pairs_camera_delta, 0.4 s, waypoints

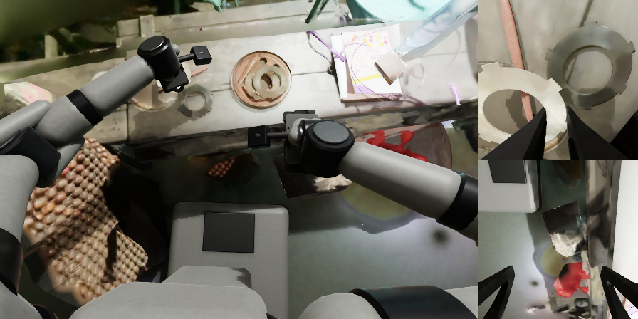R 129 -24 621, 2 21 98, 2 -98 21, 89. L -172 -207 754, 3 20 98, 41 89 -19, 20. Camera 744, -3 -20 -98

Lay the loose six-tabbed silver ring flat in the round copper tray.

R: position x=+0 y=+0 z=+0 | L: position x=+161 y=-1 z=-2 rotation rx=+0.7 ry=+3.3 rz=+15.7 grip=-20
